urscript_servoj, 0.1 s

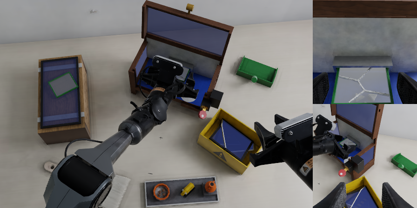R joints 15 45 -35 0 25 0, 262 -236 274, 85 22 -48, 24 -97 -1, 42. L joints -39 140 -100 -55 -11 49, 524 -90 91, 78 -44 -45, -49 -87 -1, 81. Camera 4 33 950, 44 -6 -89, -13 -99 0
servoj([0.2534, 0.7864, -0.6109, 0.0085, 0.4363, -0.0039]) # right
rq_move(149) # right
servoj([-0.6741, 2.4450, -1.7490, -0.9678, -0.1850, 0.8623]) # left
rq_move(49) # left

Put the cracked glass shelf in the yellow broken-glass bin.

rq_move(147) # right
servoj([-0.6741, 2.4574, -1.7496, -0.9358, -0.1882, 0.8308]) # left
